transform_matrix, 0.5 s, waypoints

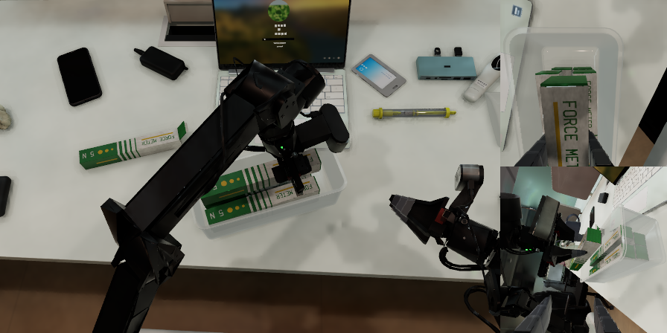R 276 -168 177, 52 84 -11, 15 -22 -96, 37. L 360 3 142, 4 -16 -99, -94 -33 1, 32. Camera 3 4 850, 45 9 -89, 5 -100 -7
right matrix: 0.838 0.149 0.525 0.276 -0.489 -0.223 0.844 -0.168 0.242 -0.963 -0.114 0.177; gripper: 0.037
left matrix: 0.326 -0.945 0.044 0.360 -0.930 -0.328 -0.164 0.003 0.170 0.013 -0.985 0.142; gripper: 0.032

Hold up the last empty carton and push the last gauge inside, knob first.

right matrix: 0.851 0.319 0.417 0.311 -0.288 -0.380 0.879 -0.189 0.439 -0.868 -0.231 0.166; gripper: 0.038
left matrix: 0.314 -0.946 0.075 0.384 -0.933 -0.322 -0.158 0.010 0.174 -0.020 -0.985 0.111; gripper: 0.027
